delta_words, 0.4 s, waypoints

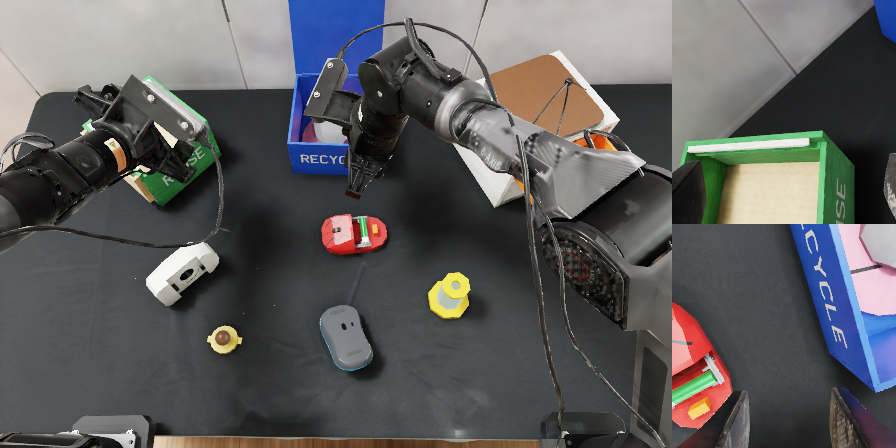R 22 599 398, -12 98 18, 35 -13 93, 35. L -249 531 429, 21 55 81, 76 43 -48, 78. Camera 718, -3 90 44, 100 3 0

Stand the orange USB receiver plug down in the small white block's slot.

R right 21 down 22 near 55 tipnear 7 ccw 24 tipright 2 close 1 L close 1
